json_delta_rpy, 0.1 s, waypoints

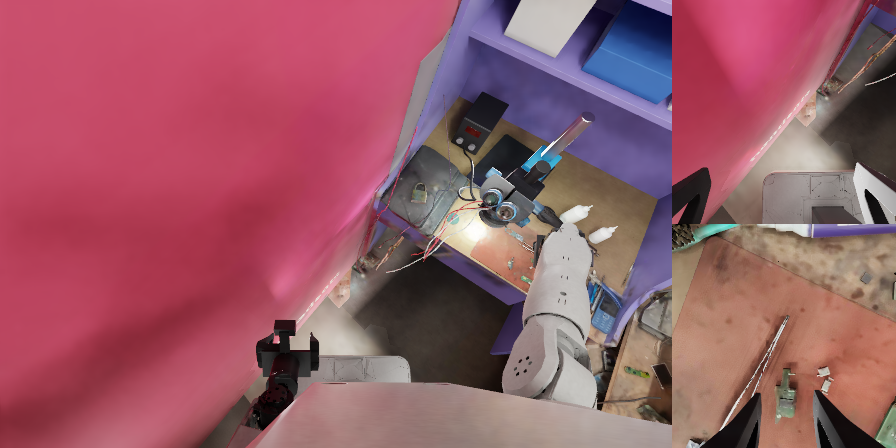R 448 -561 25, 5 -29 -96, -97 21 -11, 32. L 214 162 161, 65 0 -76, 0 -100 0, 89. Base. Camera 162 60 992, 38 0 -92, 1 -100 0

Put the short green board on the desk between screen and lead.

{"right": {"position": {"x": 1.0, "y": 0.6, "z": -2.9}, "grip": 0.36}, "left": {"position": {"x": 0.1, "y": -0.3, "z": 0.2}, "rotation": {"roll": -0.6, "pitch": -0.3, "yaw": -0.3}}}
